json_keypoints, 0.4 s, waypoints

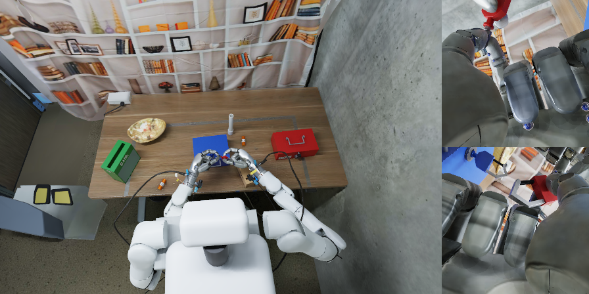R 399 -57 220, 2 99 -16, -97 6 25, 5, tips -49 -153 230, -49 -164 229, -27 -142 136, -6 -143 132, 16 -145 129. L 403 -33 239, 11 -98 14, 93 5 -36, 0, tips -41 165 219, -42 173 222, -21 153 127, 0 156 123, 20 157 118. Camera -143 -14 1345, 47 -3 -88, -8 -100 -1
{"right": {"points": [396.5, -175.4, 239.7, 410.9, -57.7, 217.2, 386.3, -56.2, 223.6], "thumb": [-48.8, -153.1, 230.5], "index": [-48.9, -163.6, 229.2], "middle": [-26.7, -141.9, 136.5], "ring": [-5.7, -143.5, 132.1], "little": [15.8, -145.2, 128.5]}, "left": {"points": [390.0, 85.1, 223.1, 412.1, -32.6, 235.9, 393.5, -33.6, 243.1], "thumb": [-40.7, 164.7, 219.2], "index": [-41.9, 172.7, 221.7], "middle": [-21.4, 153.1, 127.5], "ring": [-0.4, 155.8, 123.1], "little": [20.2, 157.3, 118.2]}}

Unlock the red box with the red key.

{"right": {"points": [396.6, -175.4, 238.8, 408.5, -57.7, 216.6, 389.2, -56.5, 221.5], "middle": [-26.6, -141.9, 136.5]}, "left": {"points": [390.7, 84.0, 222.2, 431.4, -32.6, 228.8, 375.4, -35.5, 250.2], "thumb": [-49.7, 147.0, 227.1], "index": [-48.7, 191.3, 227.9]}}
